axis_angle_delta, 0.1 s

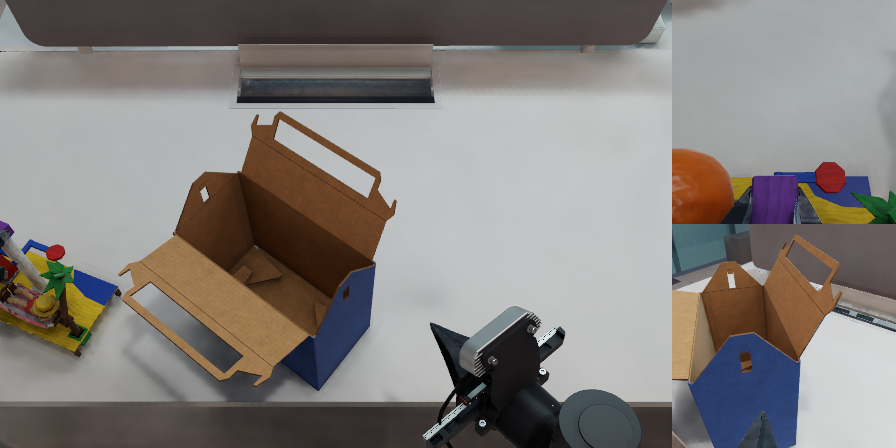R 241 -91 272, 77 60 -21, 61 -79 0, 0. L 410 453 190, 74 -30 -60, -37 -93 0, 22. Camera -3 10 867, 53 1 -85, 1 -100 -1

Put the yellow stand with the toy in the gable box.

right position: 0.0 0.0 0.0; rotation: -0.04 -0.24 0.97 0.1
left position: 0.0 -0.3 0.5; rotation: -0.16 -0.79 -0.59 0.9; gripper: 0.0
